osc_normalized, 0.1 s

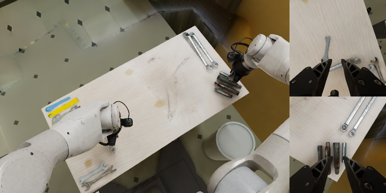R 300 -598 70, 13 7 -99, 50 -87 1, 31. L 365 -21 70, -1 -2 -100, -90 45 0, 27. Camera 158 -44 972, 28 -17 -95, -53 -85 0

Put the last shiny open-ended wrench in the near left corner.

[0.001, 0.002, 0.027, 0.000, 0.000, 0.000, 0.25, 0.045, -0.053, -0.052, 0.007, -0.008, -0.044, 0.34]
